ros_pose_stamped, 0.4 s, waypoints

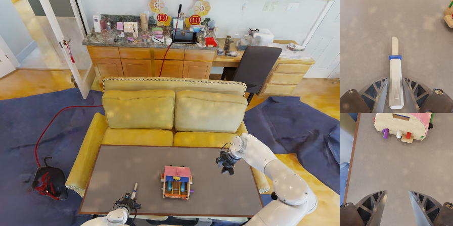R 431 -275 418, -4 17 -98, 98 21 -1, 33. L 282 272 245, 64 -7 -76, -10 -99 1, 19. Camera -59 54 1451, 67 1 -74, 5 -100 3
right_pose: {position: {x: 0.4306, y: -0.2746, z: 0.4180}, orientation: {x: -0.627, y: -0.774, z: -0.053, w: 0.069}}
right_gripper: {position: 0.0325}
left_pose: {position: {x: 0.2822, y: 0.2721, z: 0.2451}, orientation: {x: 0.937, y: -0.046, z: 0.345, w: 0.022}}
left_gripper: {position: 0.0186}

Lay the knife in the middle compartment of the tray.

right_gripper: {position: 0.0319}
left_pose: {position: {x: 0.3383, y: 0.2540, z: 0.2796}, orientation: {x: 0.961, y: -0.118, z: 0.238, w: 0.079}}
left_gripper: {position: 0.0000}
